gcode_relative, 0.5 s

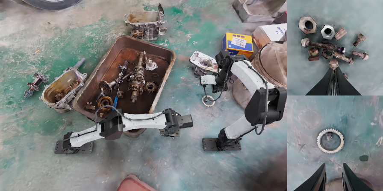R 282 -380 126, -1 0 -100, 100 -9 -1, 26. L 66 -127 17, 1 -14 -99, -22 -97 13, 5. Camera -170 23 928, 47 0 -88, -2 -100 0

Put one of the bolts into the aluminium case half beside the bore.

T1 G91 G1 X0.0 Y0.0 Z0.0 A0.0 B0.0 C0.0 S24.7
T2 G91 G1 X26.8 Y78.4 Z71.3 A0.3 B-0.6 C-3.5 S0.0
